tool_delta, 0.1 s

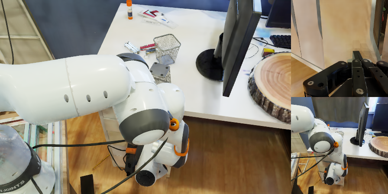R 38 1033 567, 12 65 75, 11 -76 64, 0. Camera 745, 0 77 64, 100 0 0

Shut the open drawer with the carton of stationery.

R503530437485501499501
